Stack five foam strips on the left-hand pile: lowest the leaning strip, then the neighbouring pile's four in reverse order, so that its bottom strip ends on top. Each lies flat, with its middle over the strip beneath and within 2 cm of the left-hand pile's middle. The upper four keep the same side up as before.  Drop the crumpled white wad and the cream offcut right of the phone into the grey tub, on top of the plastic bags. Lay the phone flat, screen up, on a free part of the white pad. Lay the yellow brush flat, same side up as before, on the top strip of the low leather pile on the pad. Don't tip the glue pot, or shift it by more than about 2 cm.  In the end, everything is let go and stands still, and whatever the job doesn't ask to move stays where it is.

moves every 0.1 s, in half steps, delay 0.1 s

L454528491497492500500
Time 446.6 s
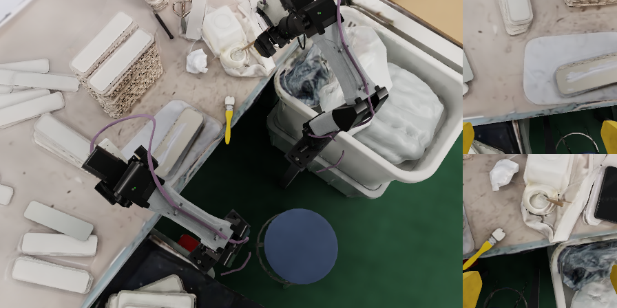C574 R530734408468588534570498571094 L433734310468589532570500571095

L409556482494486501500
L369582475494480501495
L350590478492480504495
L347582481494482508494
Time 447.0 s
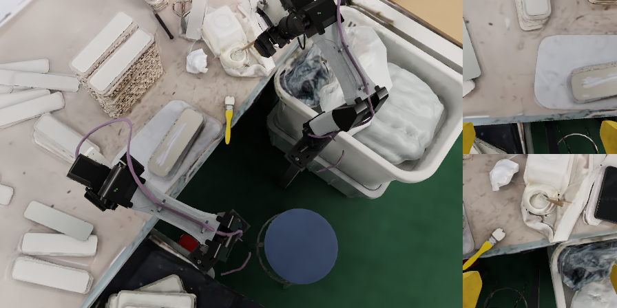C574 R530734408468588534570498571094 L421744306469591526563500577092

L346572483495484514500
L346572480495482514500
L345574477493480512500
L344572476494480511495
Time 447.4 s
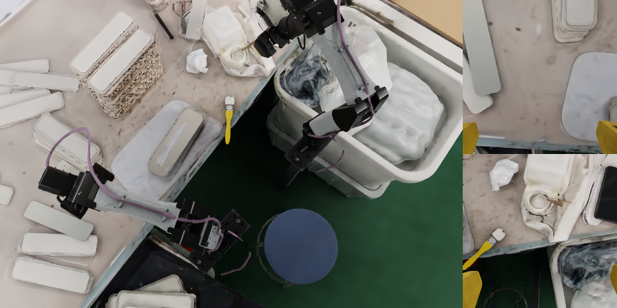C574 R530734408468588534570498571094 L402757303467592519556503583087

L339564475495478514495
L340560473495478514495
L343562473493476512500
L360568473496478509500
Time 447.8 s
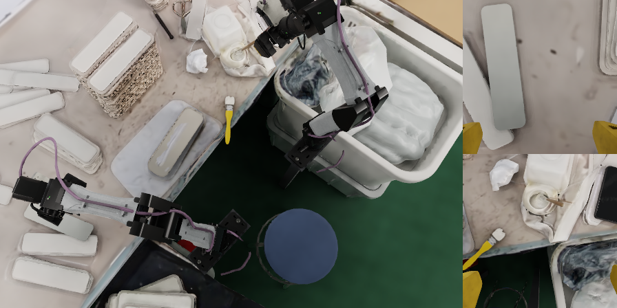C574 R530734408468588534570498571094 L376774298465593510546508589081

L377574471497482508500
L409574472498488506500
L428570473499492504500
L453562483501496506500
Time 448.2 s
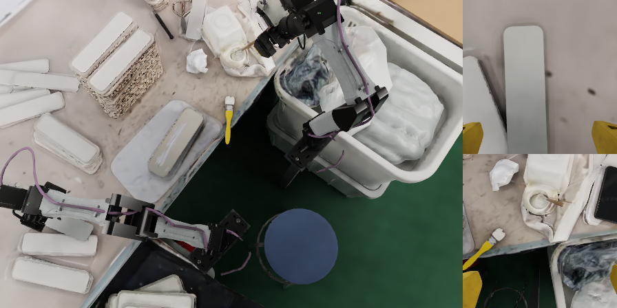C574 R530734408468588534570498571094 L359787294463593506539510592081

L464554491500498507500
L477534498501500508500
L486524499
L488518499
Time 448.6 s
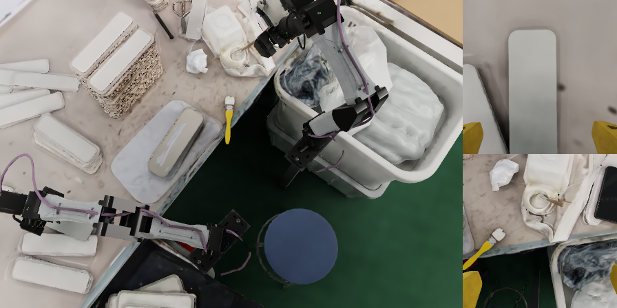C574 R530734408468588534570498571094 L355794292461592505537510592081

L491514498
L494514498
L495514496
L495516496
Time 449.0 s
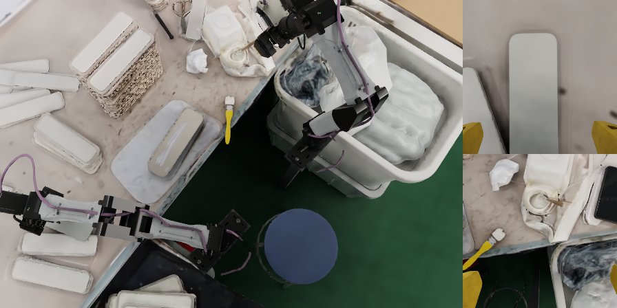C574 R530734408468588534570498571094 L354794292460591506537511592081

L498516496
L498516496
L498516496
L498516496
L498516496
L498516496
L498516496
L498516496
L498516496
L500514497
L501510498
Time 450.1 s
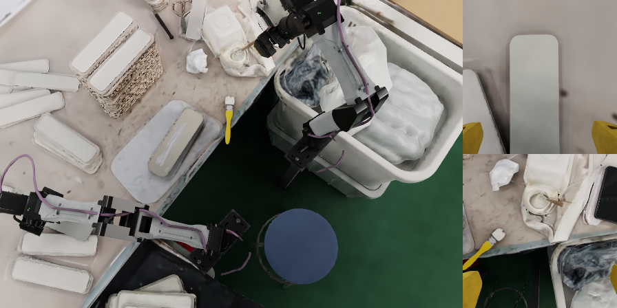C574 R530734408468588534570498571094 L353795292460591506537511592081

L501504498
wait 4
L498508499
L497514500
L496516499
L497520498
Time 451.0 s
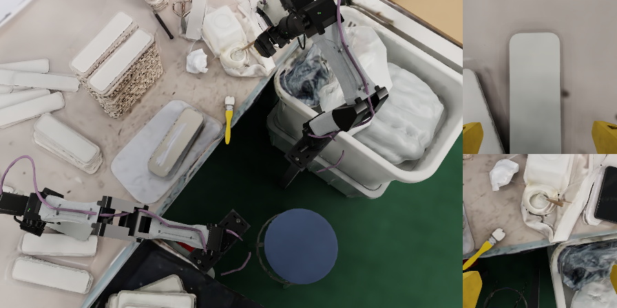C574 R530734408468588534570498571094 L353796292460591505537511592081

L496520499
L496518499
L494518498
L493518500
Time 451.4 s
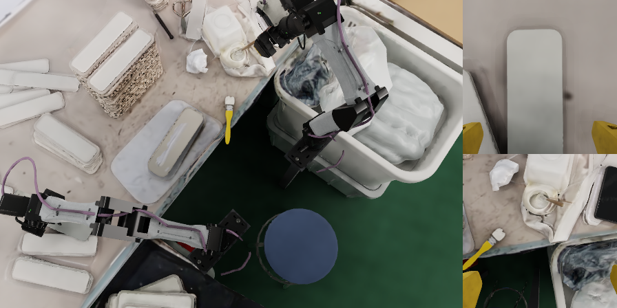C574 R530734408468588534570498571094 L353799292460592505537511592081

L494516498
L496518499
L496516502
L496516502
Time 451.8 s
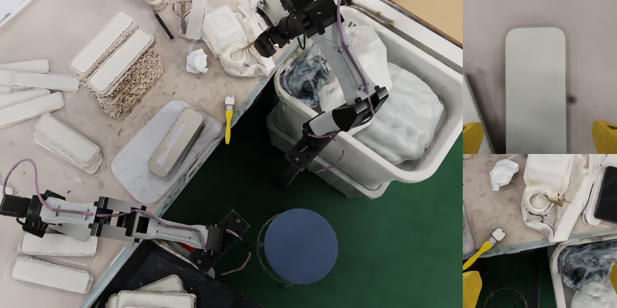C574 R530734408468588534570498571094 L352802291460592505537511592081

L496518502
L497520500
L497516500
L497516500
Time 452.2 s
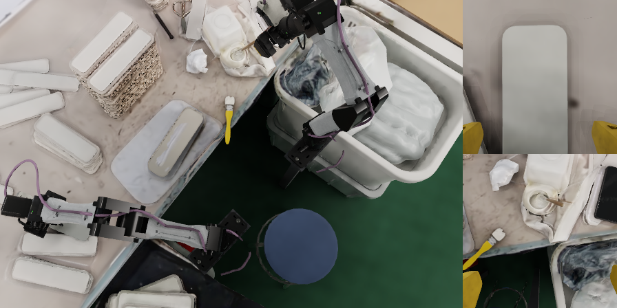C574 R530734408468588534570498571094 L352804291460592505537511592081

L497516500
L499516502
L499518502
L499520502
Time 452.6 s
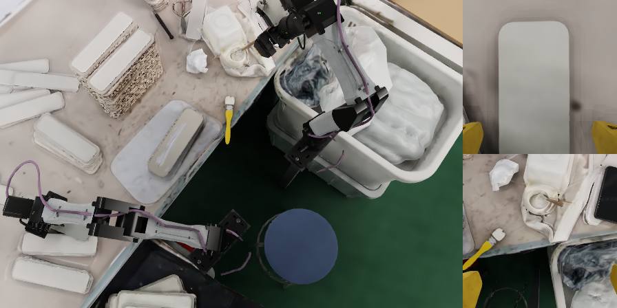C574 R530734408468588534570498571094 L352806291460592505537511592081

L499516502
L499516502
L500518503
L499514502
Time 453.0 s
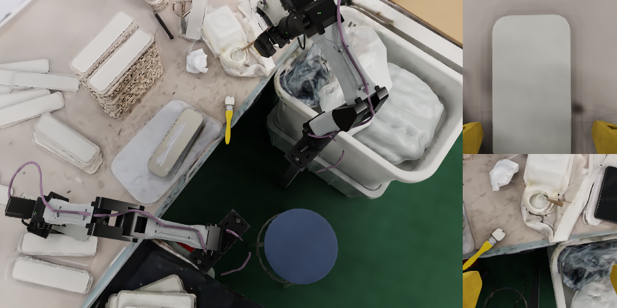C574 R530734408468588534570498571094 L352809291460592505537511592081

L502518501
L502518501
L500500500
L500500500500500500500
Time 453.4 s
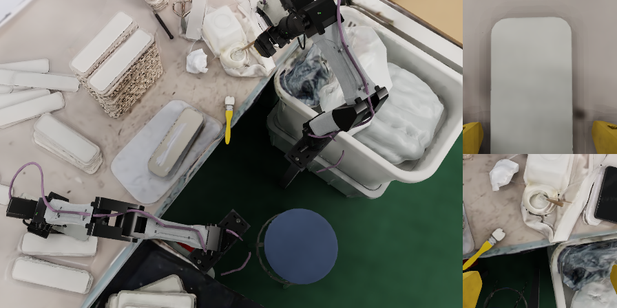C574 R530734408468588534570498571094 L351810291459591506537511592081

hold
hold
L506506499500500500495
L511510498501500498495
L511510498500500497492
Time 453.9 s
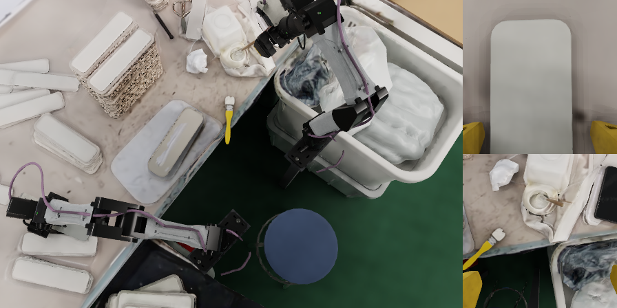C574 R530734408468588534570498571094 L351810291458590507537511592077

L512510497498500496492
L514510495496498495492
L514510495496498495492
L513508492496498495492
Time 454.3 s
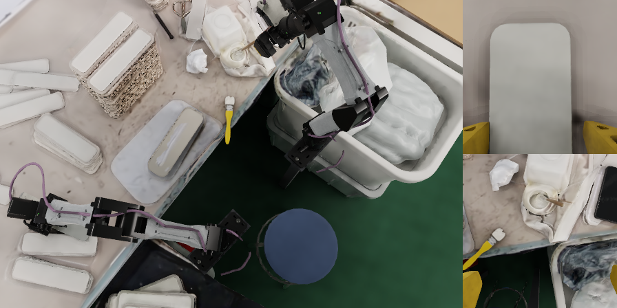C574 R530734408468588534570498571094 L351810292457590508538510592068

L515508494496498495492
L515508494496498495492
L513508492496498495492
L515508494496498495495
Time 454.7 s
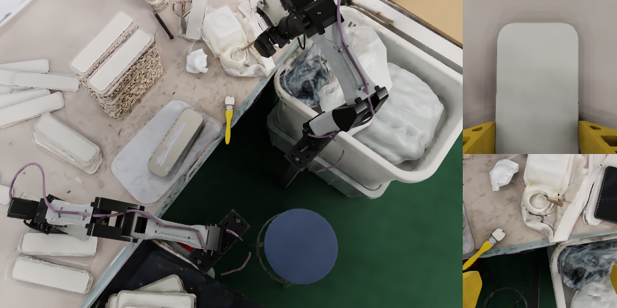C574 R530734408468588534570498571094 L351810292457590508538510592058

L515508494496498495495
L515470494497498500506
L515434494501500506500
L512406484501498508500
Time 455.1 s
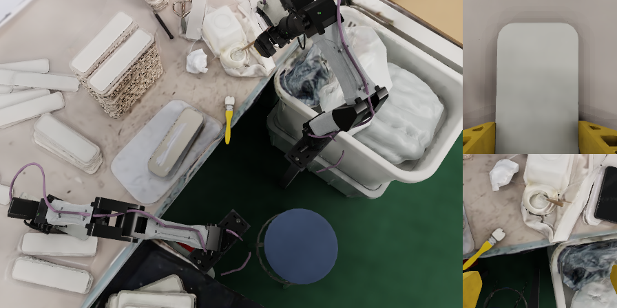C574 R530734408468588534570498571094 L350810292456590508538510592058

L505382476505498514500
L494380451508496516500
L493394432509494514500
L495426419508492509500
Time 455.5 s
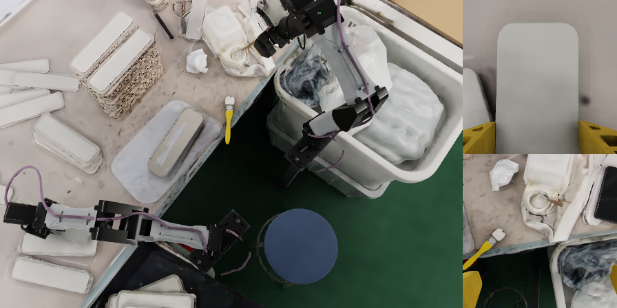C574 R530734408468588534570498571094 L351801286454588508535510593058

L501450418509492504500
L503458440509496504500
L499456444509498504500
L496454442509498504500
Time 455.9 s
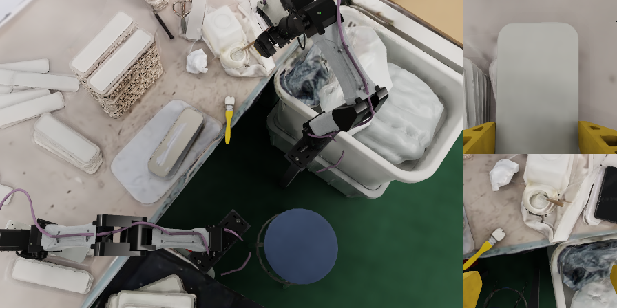C574 R530734408468588534570498571094 L351798272453588506528508596058

L495454449509498504500
L490454440510496507500
L489462434511496506500
L491470446509498504500
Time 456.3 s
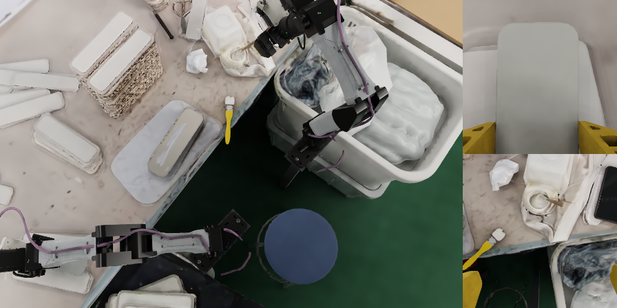C574 R530734408468588534570498571094 L351796259453588507523505597058

L491486448509498502500
L495502459508500499500
L498508473508502496500
L499516492506504495500
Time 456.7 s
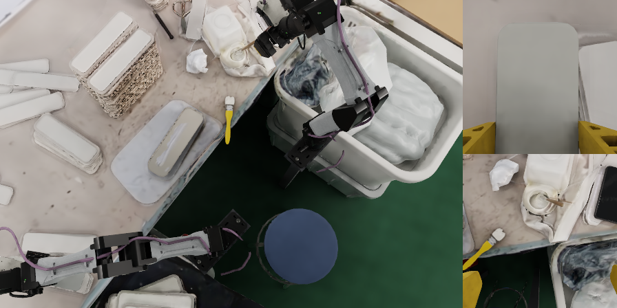C574 R530734408468588534570498571094 L350795248452587507519503598058

L496514502505504496500
L496514509
L494512511
L492508511
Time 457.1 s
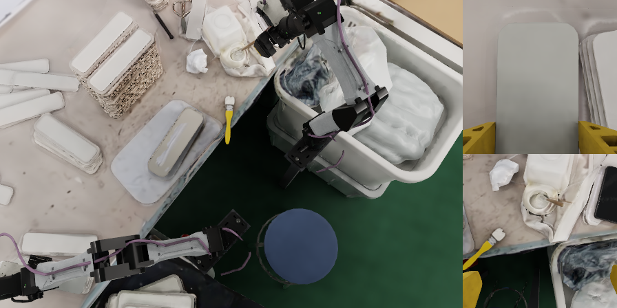C574 R530734408468588534570498571094 L351800246455589508519501598058

L492510511
L494516511
L496520512503502500500
L496518512
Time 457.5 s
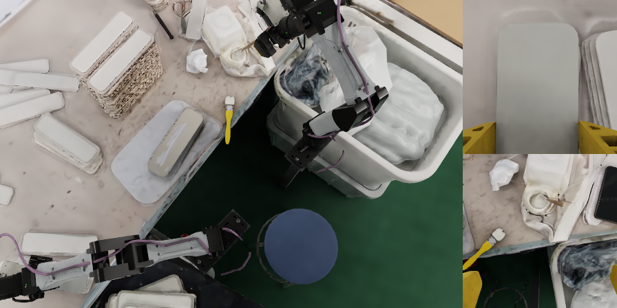C574 R530734408468588534570498571094 L350801246454589508519501598058

L494510511
L494504508
L494500508
L494500508
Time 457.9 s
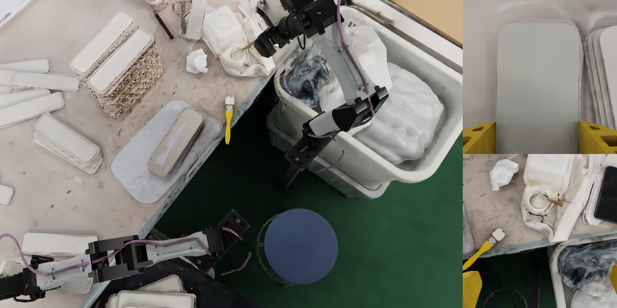C574 R530734408468588534570498571094 L350803246455589508519501598058

L496500509
L496500509
L496500509
L497500508
L497500508
L497500508
L498500506
L498500506
L498500506
L499500504
L498500506
L498500506
L498500506
L498500506
L498500506
L499500504
L499500504
L499500504
hold
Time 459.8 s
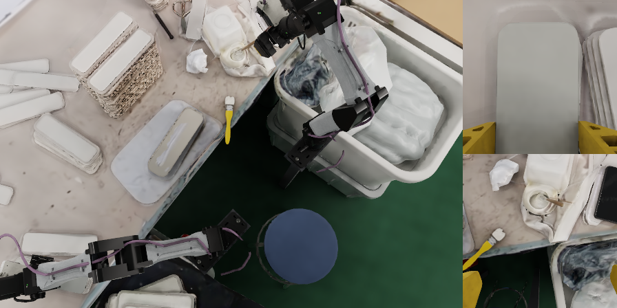C574 R530734408468588534570498571094 L350803246454589508519501598058

hold
L500500503502502501515
L500500503502502501515
L500500503500502500510
hold
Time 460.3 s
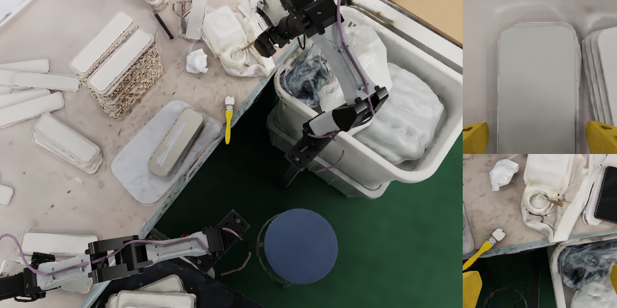C574 R530734408468588534570498571094 L350804247454588509520500598072

L499496502
L497496500
L497464500502500507500
L497432500504500515500
L502414514500498517500
L505394526497496520500
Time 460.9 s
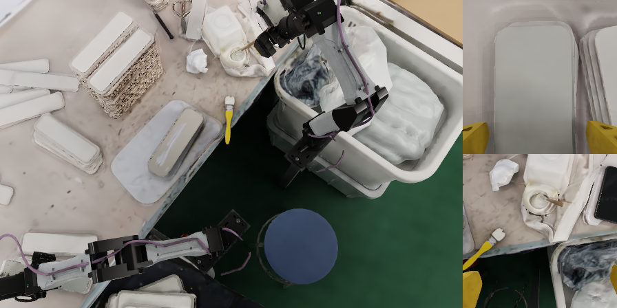C574 R530734408468588534570498571094 L351804247455588510520499598072

L506388549490490517510
L507396570484486515510
L515418586478480509512
L524440588478476503507
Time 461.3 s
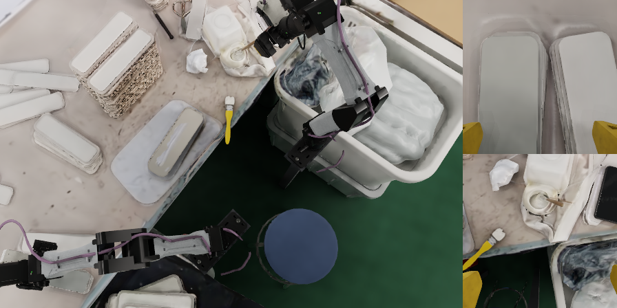C574 R530734408468588534570498571094 L353796256452587507519503598083

L525454566477472500508
L524458548478470499505
L522472521482472497505
L519484504485476494500
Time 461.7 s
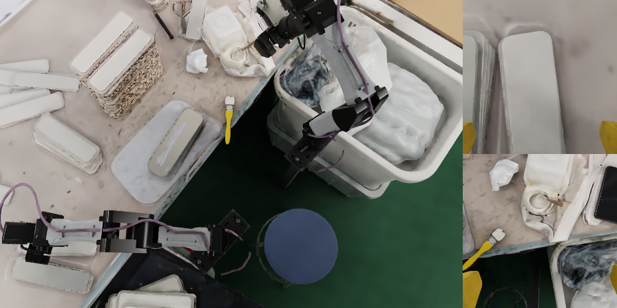C574 R530734408468588534570498571094 L357796273455589496514511598093

L512500491489480492500
L505516486492484491500
L501514486493488492500
L504508488495492494500
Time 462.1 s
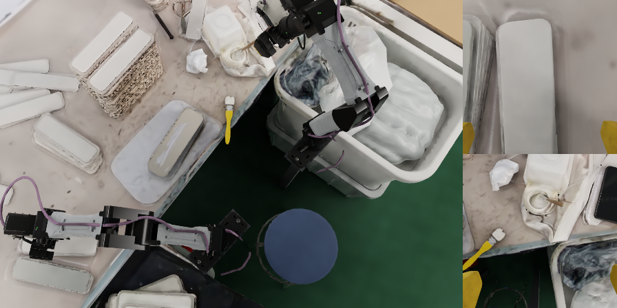C574 R530734408468588534570498571094 L358797273459590490508514599094

L502492491494494498500
L496480492496494502500
L494478491495494504500
L496478492495494504500
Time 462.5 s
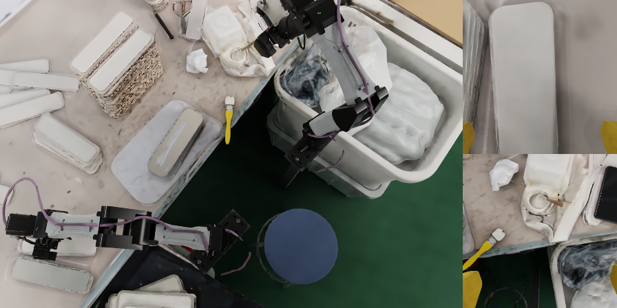C574 R530734408468588534570498571094 L360801273462592489507515599094

L496478492495494504500
L495478494496496502500
L495478494496496502500
L495480494496496502500
L498482493496496502500
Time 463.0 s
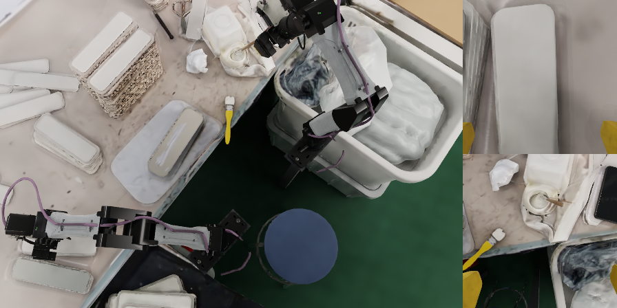C574 R530734408468588534570498571094 L359800273462592489507515599094

L498484493496496502500
L498484493496496502500
L498484493496496502500
L498484493496496502500
L498484493496496502500
L499484494
L498484496
L500488497
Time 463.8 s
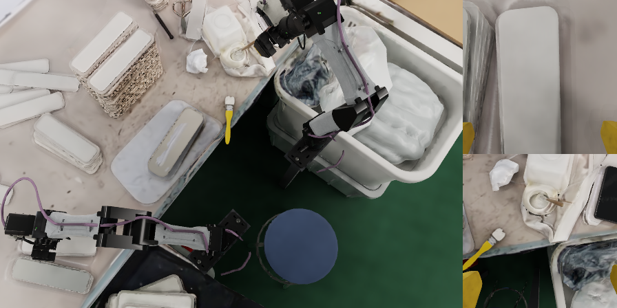C574 R530734408468588534570498571094 L359800272462592487506516599094

L498488499
L498488499
L497488500
L497488500
L497488500
L497488500
L498488499
L497490500
L499496502
L497502500
L498504499
L497510500
L498516499
L500518500
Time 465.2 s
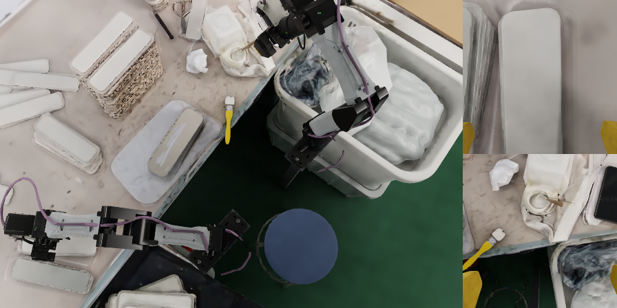C574 R530734408468588534570498571094 L359799272461591487505516598094

L501526498
L503530500
L503528500
L503532500
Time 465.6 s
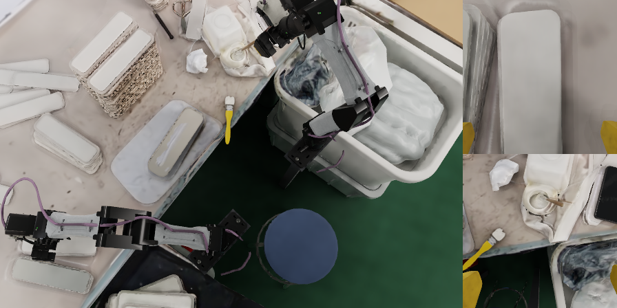C574 R530734408468588534570498571094 L358801272461591487505516599094

L503532500
L503528500
L504530498
L503530500
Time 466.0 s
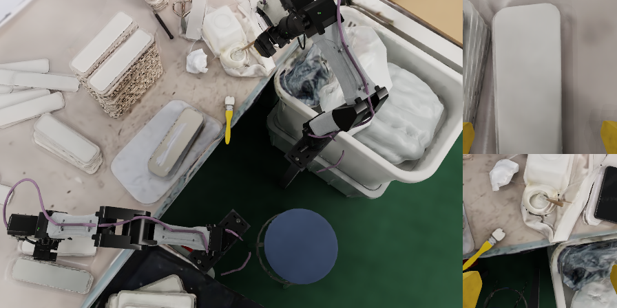C574 R530734408468588534570498571094 L358803272461591487505516599094

L503528500
L506530499
L506532499
L506528499
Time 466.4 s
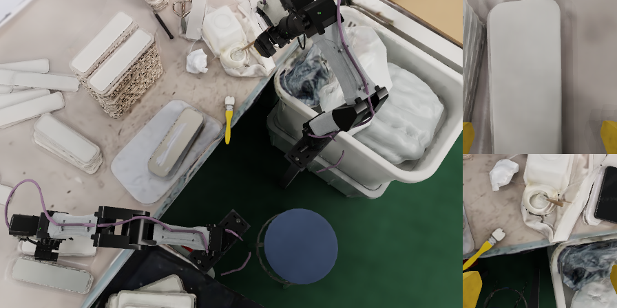C574 R530734408468588534570498571094 L358805272461591487505516599094

L506530499
L506530499
L506528499
L506530499
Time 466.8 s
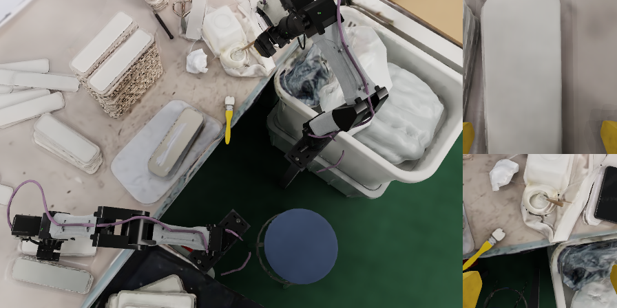C574 R530734408468588534570498571094 L359807272461591487505516599094

L508530499
L508528499
L508528499
L511534498
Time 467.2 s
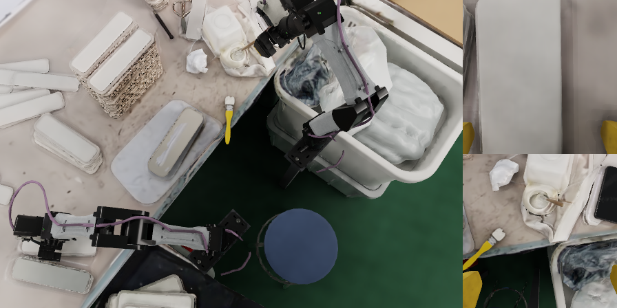C574 R530734408468588534570498571094 L359809272460591487505516599094

L514534498
L500500500500500500500
L500500500500500500500
hold
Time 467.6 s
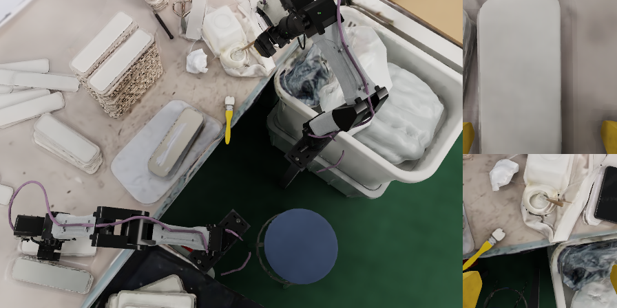C574 R530734408468588534570498571094 L357809272458590487504516599094

hold
L506506499
L510512500
L510512500500500500495
L510512500500500500495
L513512500500500497492
L514510498498500496492
L515510496498500496492
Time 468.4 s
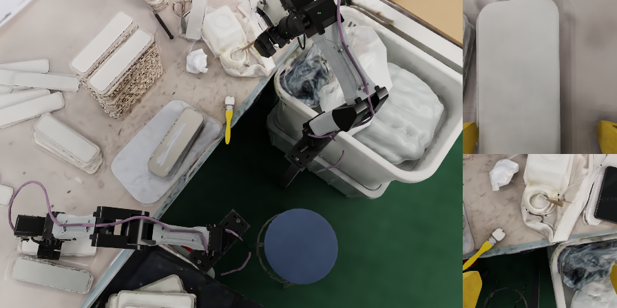C574 R530734408468588534570498571094 L357809272456589488504516599086

L514510498498500496492
L514510498498500496492
L514508498498500496492
L514508498498500496492
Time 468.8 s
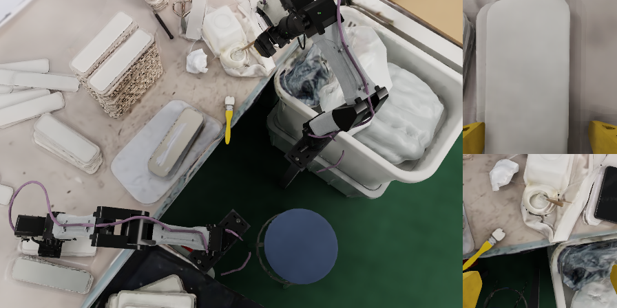C574 R530734408468588534570498571094 L357809272456589487504516599074

L514508498498500496492
L513508500498500496492
L513508500500502497492
L511506498500502497492
